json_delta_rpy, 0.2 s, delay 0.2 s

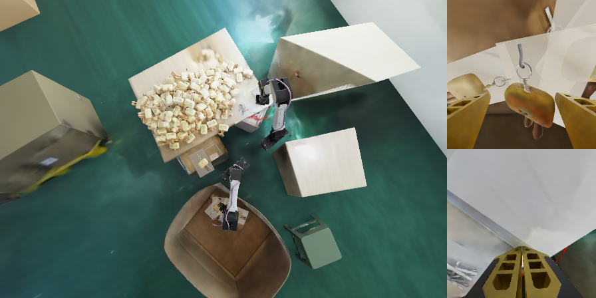R 265 -318 18, -2 1 -100, -73 -68 1, 0. L -247 440 -246, 1 -1 -100, 98 20 0, 94. Camera 56 230 1439, 8 -7 -99, -64 -77 0

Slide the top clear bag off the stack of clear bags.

{"left": {"position": {"x": -0.5, "y": 1.0, "z": -0.7}, "grip": 1.00}}
